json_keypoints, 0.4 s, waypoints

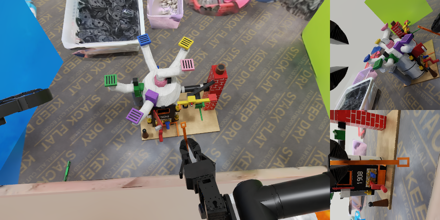R 374 -67 140, 87 21 -45, -25 97 -5, 8. L 418 279 373, 61 -66 -44, 34 72 -61, 38. Camera 146 3 873, 42 0 -91, 0 -100 0
{"right": {"points": [269.9, -91.6, 193.2, 377.9, -80.2, 140.5, 370.9, -53.5, 139.2]}, "left": {"points": [345.5, 358.8, 425.7, 428.1, 300.3, 355.0, 408.4, 258.6, 390.5]}}

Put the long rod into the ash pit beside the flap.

{"right": {"points": [287.0, -71.5, 138.5, 406.9, -60.1, 139.6, 403.4, -40.4, 139.3]}, "left": {"points": [345.5, 358.8, 425.7, 428.2, 300.4, 354.8, 408.3, 258.3, 390.7]}}
